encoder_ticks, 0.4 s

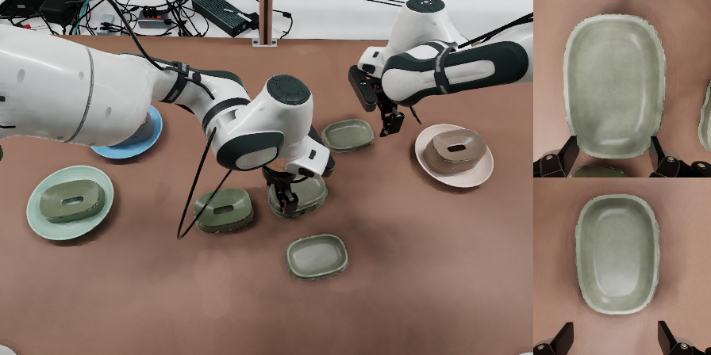R joints 3 42 19 -98 -18 136 -75, 630 -297 36, 0 0 -100, 96 27 0, 88. L joints -39 44 -20 -93 19 132 1, 399 -29 42, 0 0 -100, -92 -39 0, 74. Camera 0 0 802, 51 0 -86, 1 -100 1
2081,2522,2264,938,1846,3593,1193,88,1609,2547,1821,987,2261,3552,2057,74

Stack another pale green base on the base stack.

2081,2523,2265,937,1846,3597,1193,88,1610,2547,1820,987,2261,3552,2057,88
